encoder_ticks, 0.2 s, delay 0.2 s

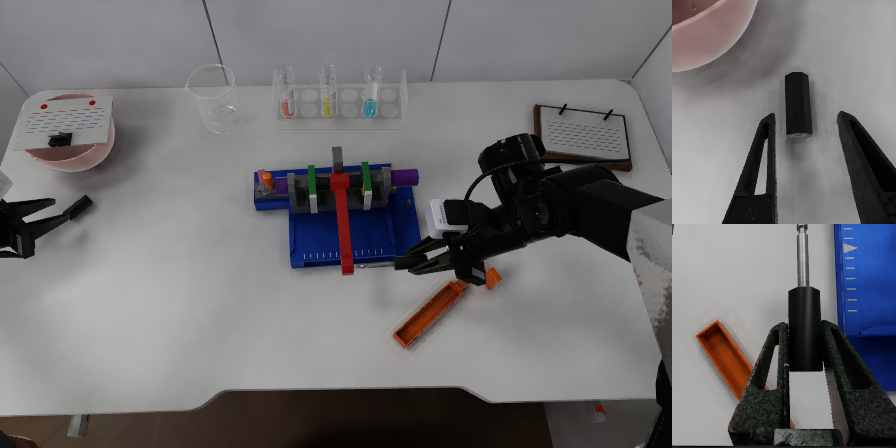R joints 17 115 -77 34 50 -71, 318 -96 93, -5 76 -65, 100 8 2, 17. L joints 35 131 -79 13 -59 61, 433 461 39, 65 -58 -49, -66 -75 2, 34. Camera 68 17 696, 46 -1 -89, -1 -100 0
2243,3357,1170,2430,2612,1244,17,2449,3540,1151,2195,1375,2748,34

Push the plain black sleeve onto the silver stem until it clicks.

2243,3355,1171,2429,2612,1244,3,2440,3548,1164,2162,1378,2732,34
